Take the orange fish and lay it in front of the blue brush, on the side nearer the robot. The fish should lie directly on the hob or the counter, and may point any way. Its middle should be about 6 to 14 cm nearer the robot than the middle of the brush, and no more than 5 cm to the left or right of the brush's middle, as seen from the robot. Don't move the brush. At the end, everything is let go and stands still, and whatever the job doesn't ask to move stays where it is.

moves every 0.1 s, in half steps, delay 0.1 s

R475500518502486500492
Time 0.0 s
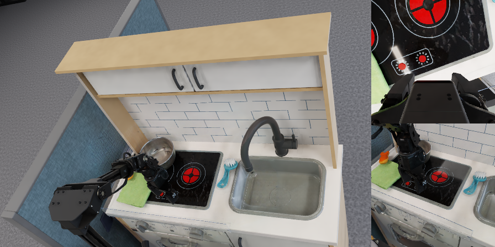C544 R409714390507600495423508563052

R454498537506476501492
R437496551508466501495
R432492556508462501500
R446490544508472503500
R445490540506474503500
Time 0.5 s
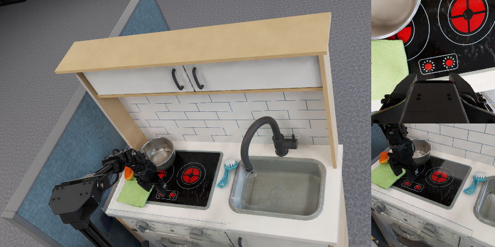C544 R401714398507600500412506547045

R440488545506468501500
R445492540506472503500
R445492538504472503500
R440490543506468503500
R446492536506474503500
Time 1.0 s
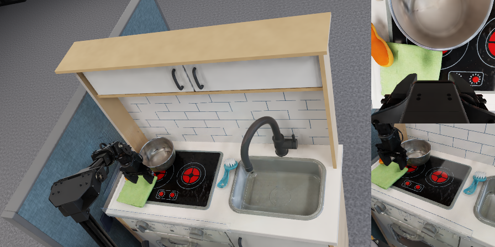C544 R390712408505600507403503526045

R451496529504476501500
R455496529504476501500
R455496527504476503500
R464496521502482502500
R469500515502488500500
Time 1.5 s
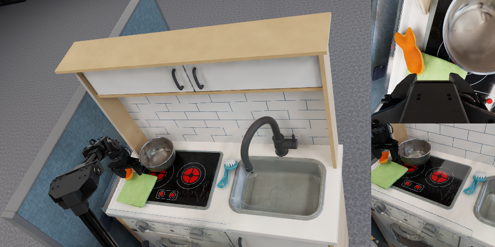C544 R382712416503599511400502507045

R471502514502490500500
R474502512502488502500
R478504511502490502500
R478502511502492502500
R476502510502492502500
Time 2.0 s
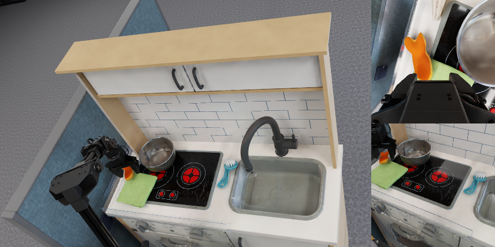C544 R379713418502599511400502500045

R474500512502490500500
R479500507502494500500
R483498505
R488496502
R488496502
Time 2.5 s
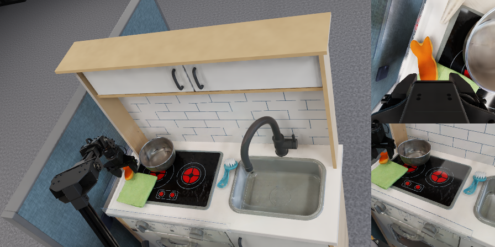C544 R377714419502599511400502497045

R488496502
R488494502
R490498500
R496498501
hold
hold
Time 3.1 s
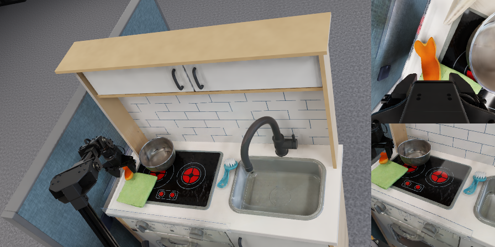C544 R376714420501599511400502496045

R500514500
R500530498500504500500
R500536498
R500532500500504500500
R498526498
R501520496
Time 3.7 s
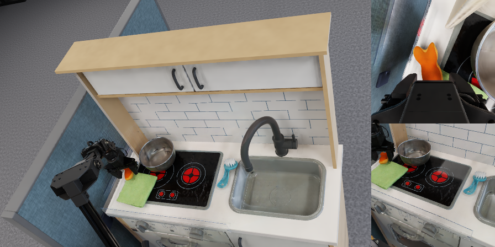C544 R375719421501599513400501498045

R501512496498500500495
R501508494498502500495
R501506496498502500494
R501504496500502500494
R501502496500500500494
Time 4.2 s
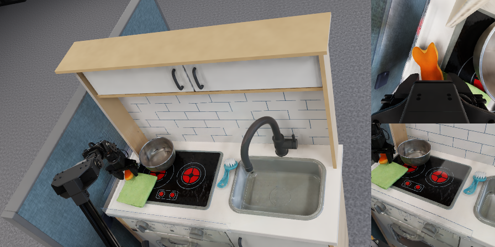C544 R375720421501599512400501499038

R503504496500500500494
R500502498500500500494
R500502498500500500494
R501502496498500500494
R500502498498500500494
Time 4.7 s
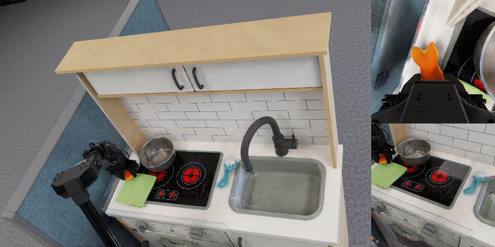C544 R375721421501599512400501499029

R500500500500500500494
R500500498500500500494
R500500498500500500494
R500500500500500500495
R500500500500500500507
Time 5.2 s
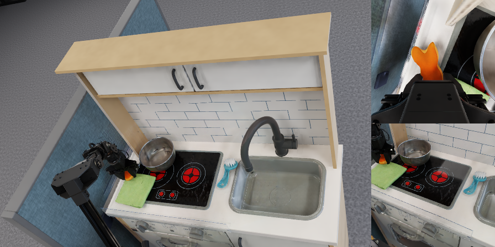C544 R375721421501599512400501499025

R508486491
R519472481
R526450474
R532430477
R527452486
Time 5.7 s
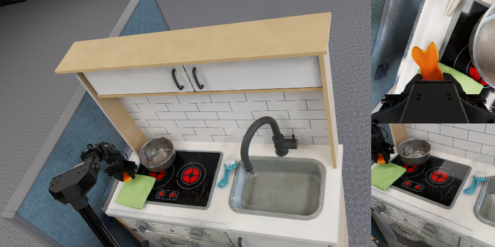C544 R377715416501599512400501496025

R519480497
R516496503
R516496503
R516498503
R516498503
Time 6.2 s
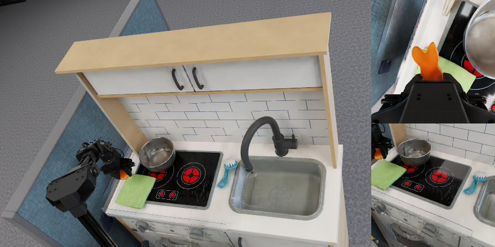C544 R377711415501599514400501495025

R514498504
R510498502
R506498503
hold
hold
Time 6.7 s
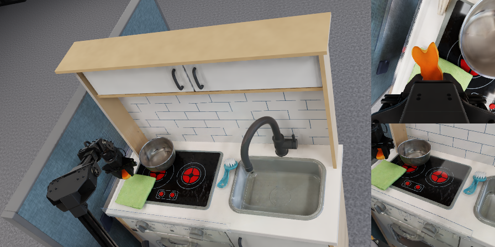C544 R379711415501599513400501497025

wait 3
R518494489
R536486475
R554482466
R561482463
R554486466
R556490466
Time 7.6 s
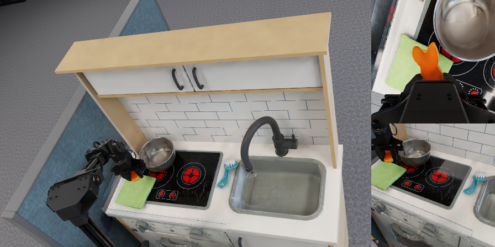C544 R389708409501599512400502496025

R561494463500506500500
R558496465500508500500
R558500467502516500500
R561504463502522500500
R558506465502522500500
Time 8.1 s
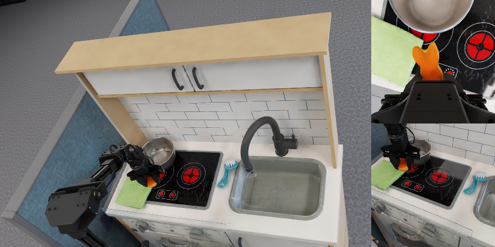C544 R404707399502599510400501503025

R558508469504522499500
R560512467502524498500
R556512468502522498500
R558516467502522498500
R560520465502524498500
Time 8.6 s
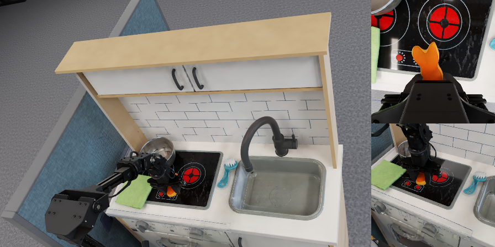C544 R418710390504599510403502522025

R556520466502524500500
R554524468502524500500
R558530467502528498500
R549530471500524500500
R541532474498522500500
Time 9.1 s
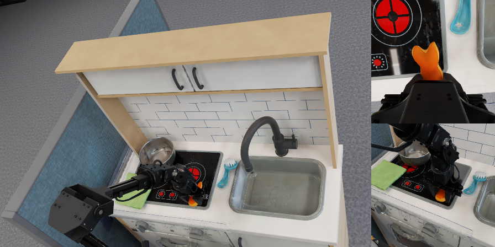C544 R432715383507599511409502542025

R542534476500526500500
R529534480500518500500
R518530487498508500500
R507516497500502500518
R502508498500502500518
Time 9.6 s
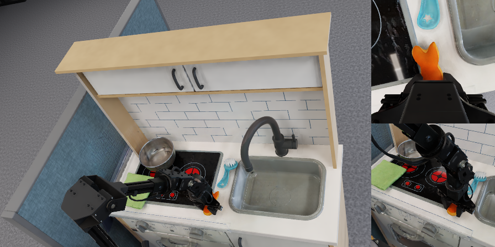C544 R438722378507599509415501553028

R502502500500500498511
hold
hold
hold
hold
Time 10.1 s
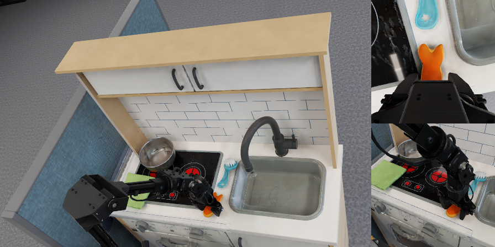C544 R439722379508599509416501554042

R498484498
R498468498
R500444500500500500507
R502424502502500500507
R505434507505502497507
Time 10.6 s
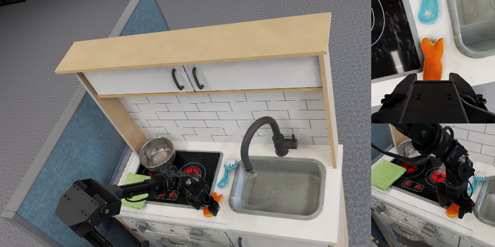C544 R437717377506600508416501554046

R505454505
R502478500
R504488501
R502494502
R502494500
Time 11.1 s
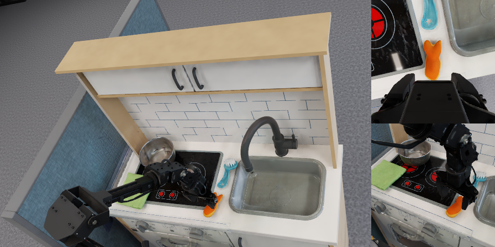C544 R438709378507599509416501553051

R502494500
R502494500
hold
hold
hold
hold
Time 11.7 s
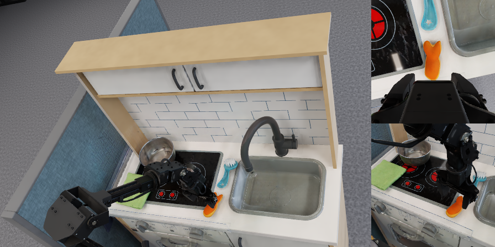C544 R438709378507599509416501554051

hold
hold
hold
hold
hold
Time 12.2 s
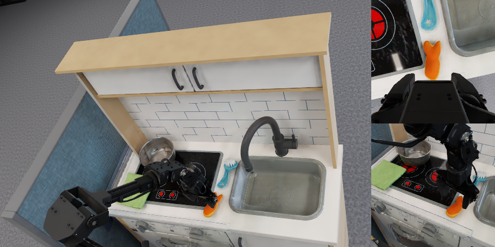C544 R438709378507599509416501554051

hold
hold
hold
hold
hold
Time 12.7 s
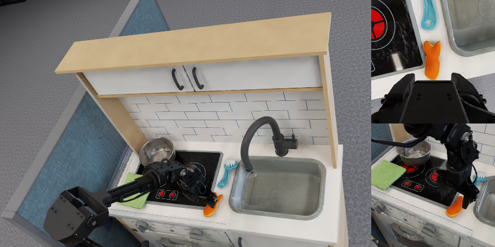C544 R438709378507599509416501554051

done
